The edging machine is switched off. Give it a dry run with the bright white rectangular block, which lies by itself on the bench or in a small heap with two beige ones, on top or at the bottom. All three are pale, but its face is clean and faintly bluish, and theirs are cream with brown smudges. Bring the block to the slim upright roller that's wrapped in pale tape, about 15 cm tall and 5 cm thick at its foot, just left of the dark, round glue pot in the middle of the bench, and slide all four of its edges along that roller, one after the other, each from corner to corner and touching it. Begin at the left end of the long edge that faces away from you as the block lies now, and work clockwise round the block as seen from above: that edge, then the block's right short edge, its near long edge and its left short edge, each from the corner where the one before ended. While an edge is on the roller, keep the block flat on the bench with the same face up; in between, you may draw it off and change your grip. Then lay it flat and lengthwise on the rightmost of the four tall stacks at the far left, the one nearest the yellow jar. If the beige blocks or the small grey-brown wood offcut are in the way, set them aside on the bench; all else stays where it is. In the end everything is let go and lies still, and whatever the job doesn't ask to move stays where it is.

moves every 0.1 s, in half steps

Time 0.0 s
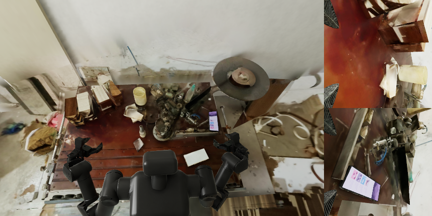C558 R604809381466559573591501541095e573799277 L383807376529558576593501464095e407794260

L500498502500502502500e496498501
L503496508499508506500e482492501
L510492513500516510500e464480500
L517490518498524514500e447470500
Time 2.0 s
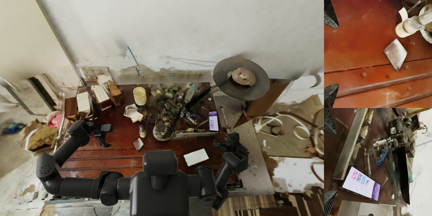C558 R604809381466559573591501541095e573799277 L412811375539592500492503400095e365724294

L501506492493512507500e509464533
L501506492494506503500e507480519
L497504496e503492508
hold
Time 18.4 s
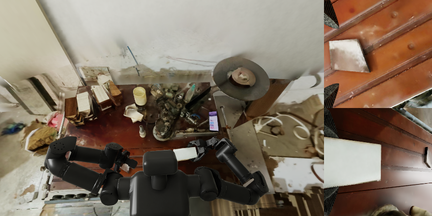C558 R544828351430571491488501599085e621759280 L432828333499600500456500410095e375705313

R446494506502510502490
R435496512502516500490
R420492508500516502490
R445492509502508502490
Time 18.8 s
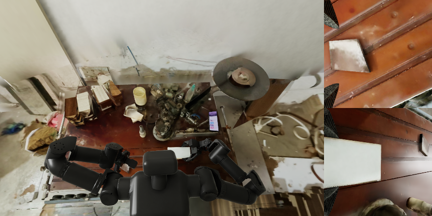C558 R532828353430571498499501600085e618763280 L432828333499600500456500410095e375705313

R445492509502508502490
R435496514502516502490
R419490511503516504490
R441490509502510502490
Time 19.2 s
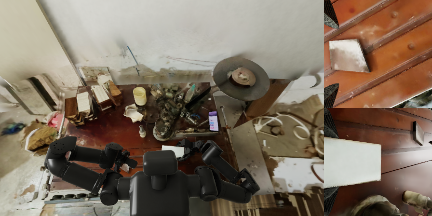C558 R521829355430572506510501600085e614770283 L432828333499600500456500410095e375705313

R439488512503510504490
R432492517502516502490
R417490511501516504490
R439486510503510504490
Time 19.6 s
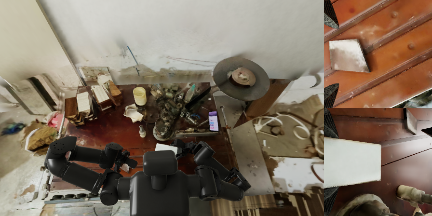C558 R509829357432572513520502598085e606779286 L432828333499600500456500410095e375705313

R439488510503510504490
R431494515502514502490
R415490511503514504490
R439488510503510504490
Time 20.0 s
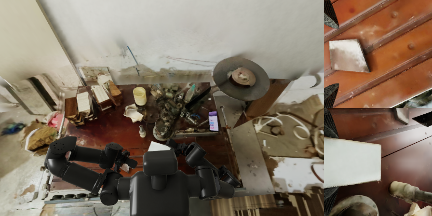C558 R497829359433572520530501595085e595788291 L432828333499600500456500410095e375705313

R436488508503510504490
R431498515502516502490
R414494509501516504490
R440494507501510504490
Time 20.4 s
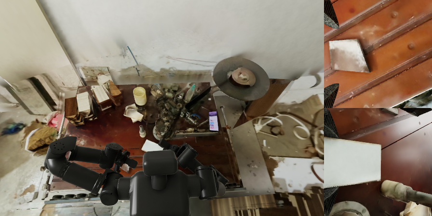C558 R485830361436572528541501591085e581796293 L432828333499600500456500410095e375705313

R438498508501510504490
R435512514502516500490
R418512507500516502490
R442504505501510504490
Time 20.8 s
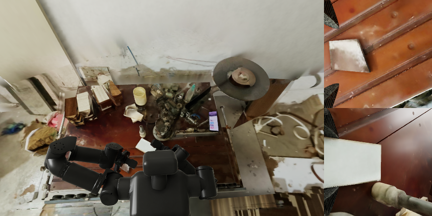C558 R474832363439571535550500587085e568800293 L432828333499600500456500410095e375705313

R471508498
R494518501
R498520500
R500516502
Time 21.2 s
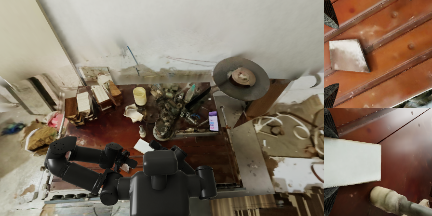C558 R471835363439571535551501586085e566801291 L432828333499600500456500410095e375705313

R500510502
R500506502
R500502502500500500514
R502502500500500500511
